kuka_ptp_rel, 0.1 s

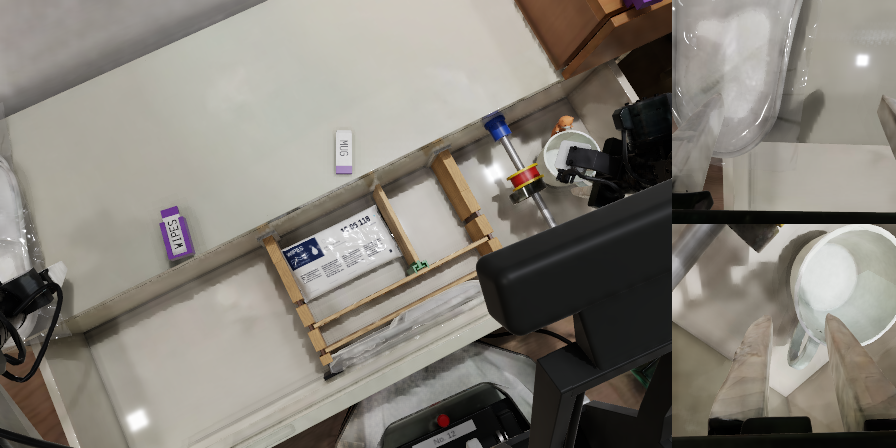R joints -6 124 -35 -47 9 -57, 305 -348 -84, 24 6 -97, 76 -63 15, 34. L joints 26 107 -71 -8 -22 5, 454 473 72, 44 0 -90, 10 -99 5, 98. Camera 251 119 762, 17 -7 -98, -40 -92 0

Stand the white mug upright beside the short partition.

R: PTP_REL {A1 0.01, A2 0.02, A3 0.16, A4 -0.18, A5 0.00, A6 -0.02}
R: GRIP(34.2)
L: PTP_REL {A1 0.34, A2 0.46, A3 -0.65, A4 0.30, A5 -0.15, A6 0.63}
L: GRIP(99.0)
